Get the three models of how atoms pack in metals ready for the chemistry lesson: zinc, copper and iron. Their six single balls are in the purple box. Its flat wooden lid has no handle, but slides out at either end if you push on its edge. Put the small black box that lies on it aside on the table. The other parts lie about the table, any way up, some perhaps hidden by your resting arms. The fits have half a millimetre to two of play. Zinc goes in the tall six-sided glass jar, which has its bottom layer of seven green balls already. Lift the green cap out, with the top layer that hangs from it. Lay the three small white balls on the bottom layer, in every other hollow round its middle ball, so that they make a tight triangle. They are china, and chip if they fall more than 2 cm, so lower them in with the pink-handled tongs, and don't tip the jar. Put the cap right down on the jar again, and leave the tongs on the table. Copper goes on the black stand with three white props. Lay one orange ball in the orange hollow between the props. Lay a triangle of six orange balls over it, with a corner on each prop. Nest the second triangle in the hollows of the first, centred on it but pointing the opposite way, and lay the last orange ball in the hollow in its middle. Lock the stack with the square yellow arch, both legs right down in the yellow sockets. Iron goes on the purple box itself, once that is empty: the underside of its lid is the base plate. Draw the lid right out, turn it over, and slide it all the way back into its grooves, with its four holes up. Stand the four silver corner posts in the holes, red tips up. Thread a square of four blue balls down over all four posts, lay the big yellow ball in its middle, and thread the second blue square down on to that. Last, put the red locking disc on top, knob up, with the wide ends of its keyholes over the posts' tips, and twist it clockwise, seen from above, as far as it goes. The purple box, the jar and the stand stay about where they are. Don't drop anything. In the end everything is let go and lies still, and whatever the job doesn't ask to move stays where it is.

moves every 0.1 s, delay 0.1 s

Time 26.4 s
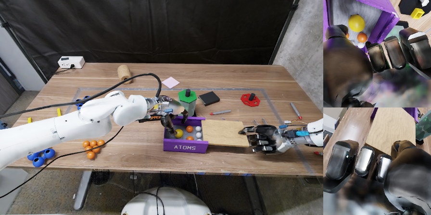C547 R576642347405512528488401504007e625567248 L515636351520598493552495585048e402574283

R505500501
R502500501
hold
hold
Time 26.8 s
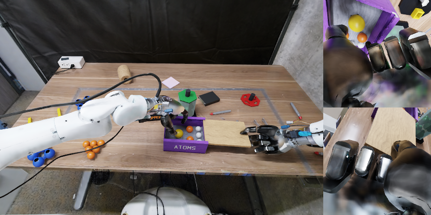C547 R577642347405512528488401504007e625567248 L515636351520598493552495585048e402575283

hold
L501509502
L501516503
L501518502
L502515500
L502512500
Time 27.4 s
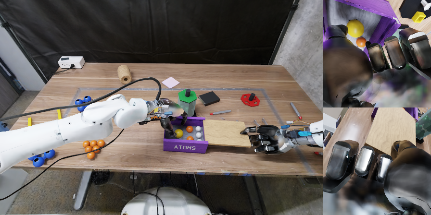C547 R577642347405512528488401504007e625567248 L515642352520598494552495585048e403576283

L501511499
L501510499
L501509499
L501509499
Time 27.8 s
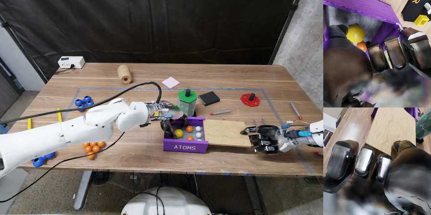C547 R577642347405512528488401504007e625567248 L515645352520598494552495585048e404577283

L501509499
L501507499
L501504499
L501502500
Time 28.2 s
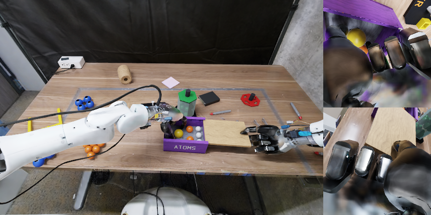C547 R578642347405512528488401504007e625567248 L515647352520598494552495585048e405577283

L501501500500501499475
L501501500500501499475
L500501500500500500491
L499501501500499500494
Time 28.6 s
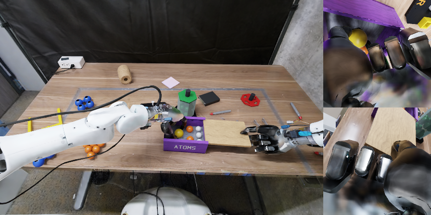C547 R578642347405512528488401504007e625567248 L515647352521598494553494585035e405578283

L500500501500500500494
L500500501500500500494
L500500501500500500504
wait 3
L500492500
L500482500
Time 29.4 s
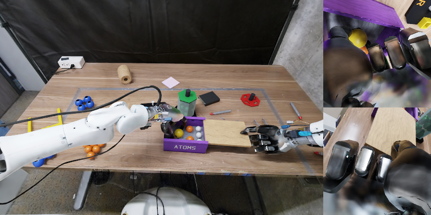C547 R578642347405512528488401504007e625567248 L515647351521598493552495585035e404577283

L497465503
L492454507501500501500
L481463515502499502500
L473475520503499502500
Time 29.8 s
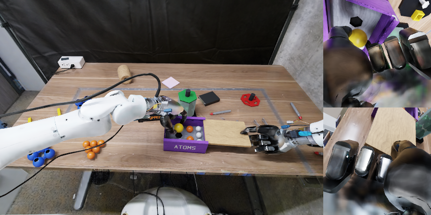C547 R578642347405512528488401504007e625567248 L513633353520598493552495585035e401573284

L467485520502499503500
L466491520
L465496521501499502500
L463500523501498503500
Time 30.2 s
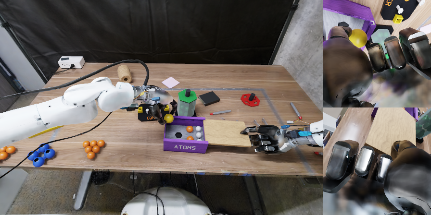C547 R578642347405512528488401504007e625567248 L501630360517598494552496586035e396567283

L464501522501498503500
L465501522
L465502522501499502500
L464504522
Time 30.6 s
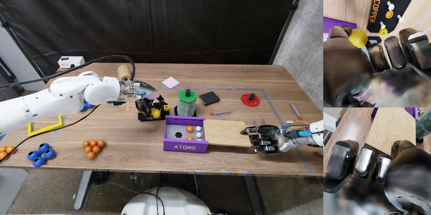C547 R578642347405512528488401504007e625567248 L488632367514599495551497586035e393563283

L465504521501499502500
L465505521501498503500
L466505521501498502500
L466506521501499502500
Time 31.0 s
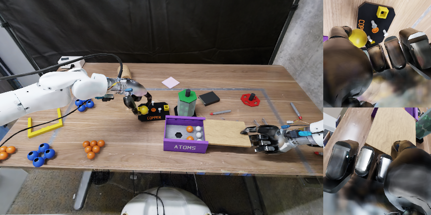C547 R578642347405512528488401504007e625567248 L476635374512599496549498587035e392560284

L465507521
L467507521501499502500
L468508520501499502500
L470508519501499502500
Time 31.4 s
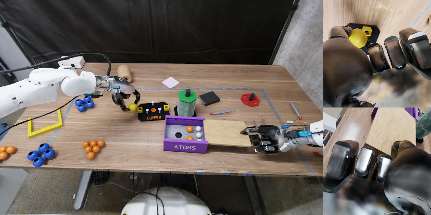C547 R578642347405512528488401504007e625567248 L462638382508600497549499587035e393559286

L470511519
L474512518501499502500
L478511515
L485507512
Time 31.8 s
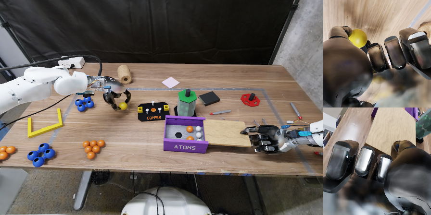C547 R578642347405512528488401504007e625567248 L451644388505600498547500588035e396560289

L492509507
L498511503
L502511500
L502509500
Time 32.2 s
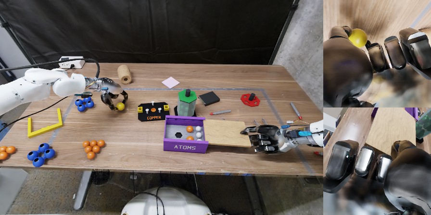C547 R578642347405512528488401504007e625567248 L449648390505600498547499588035e398561291

L502509499
L502508499
L501508499
L501508499
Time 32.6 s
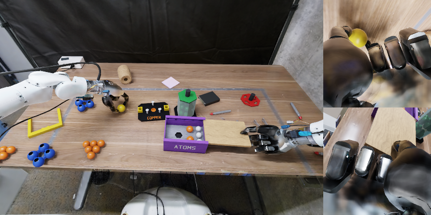C547 R578642347405512528488401504007e625567248 L449651390505600498547499588035e399562292

L501506499
L502503499
hold
hold
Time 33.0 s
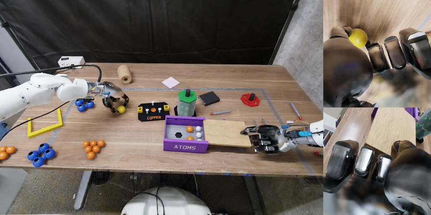C547 R578642347405512528488401504007e625567248 L449653390505600498547499588035e400563292

hold
hold
L500500499500500500522
L500500499500500500522
L500500499500500500513
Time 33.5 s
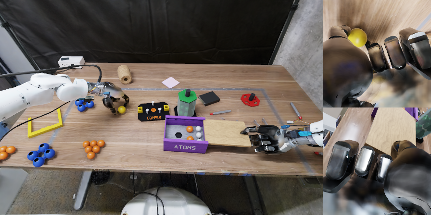C547 R578642347405512528488401504007e625567248 L449653390506600498547499588049e400563292

hold
hold
hold
hold
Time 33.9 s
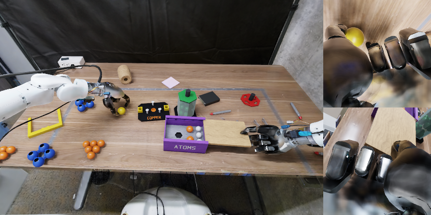C547 R578642347405512528488401504007e625566248 L449653390505600498547499588051e400562292

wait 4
R509500499 L500489501
R518500499 L500478501
R522495498505497497495 L500470501497498498500
R520488497511493495495 L499467501495496496500
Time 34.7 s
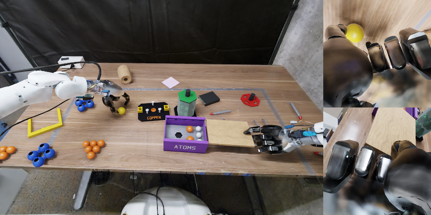C547 R583641347405513527487401501007e626564246 L450647389507600495546501589051e398561291

R507480495514491494495 L498474498491493494478
R495476494515490494495 L498482495488491492478
R486474493516489494495 L498489493487490491491
R485475494515490494495e500499477 L496491493487489491500
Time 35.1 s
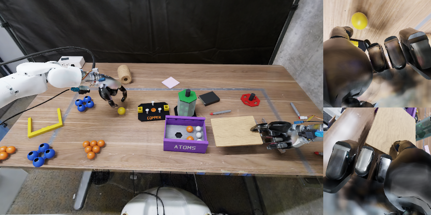C547 R583632346403518517479405477007e629559240 L450638387519596481536511592030e396559291

R482475494515490494495e498502478 L497492491486489490500
R480474496516490495495 L496494489486489490500
R478474496517489495495 L496495488486490491500
R478477495516490495495 L496495488486490491500
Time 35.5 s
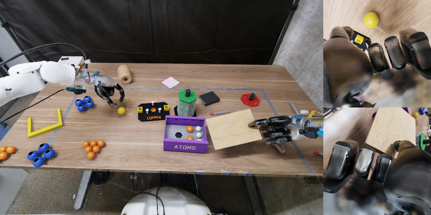C547 R577623345403524508475415453007e629558233 L450635383537587467525525593030e395559290

R477478495515490495495 L497495488486489491500
R478478495515490494495 L497495488486489491500
R477478496516489494495 L498495486485490491500
R476479496516489495495 L499495487485491491500
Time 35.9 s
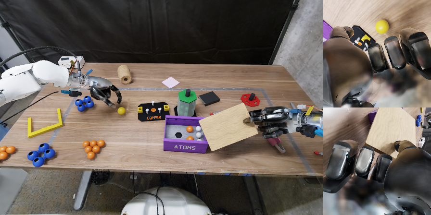C547 R569615344406533500476431432007e628558228 L449632378554572457516542590030e394559287

R476480495516490495495 L499495487484492492500
R476480495516490495495 L499495487484492492500
R475480496516490495495 L498495488484491492500
R476481497516490494495 L498496488483491493500
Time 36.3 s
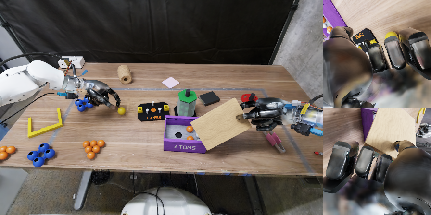C547 R560607343409541495482450415007e628558226 L449629373567554450511560580030e393559286

R475482496516490494495 L499495487483492493500
R474483496515490495495 L500494488484493492500
R473483495515489495495 L499494488484492492500
R473484495516489494495 L498496488483492492500
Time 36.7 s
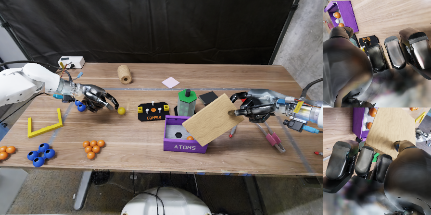C547 R550601341414551493491471405007e628557226 L450627368578533447511576564030e393559285

R473483497516489494495 L499496486483492492500
R472484497516489494495 L499495488483492493500
R472484497516490495495 L500495487483492493500
R471485496516490497495 L500494488484492492500
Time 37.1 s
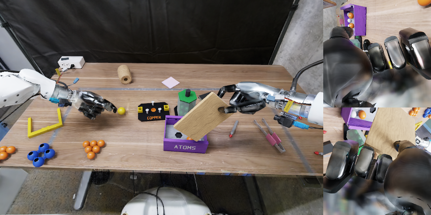C547 R540595341420560494503494400007e629557229 L450625363587512451514588545030e392559284

R471486496517491500495 L500495486484492492500
R471487496518491502495 L499496486483492492500
R472489496517491503495e496514510 L499496486483492493500
R473490497517492503495e494516512 L500496487483492493500
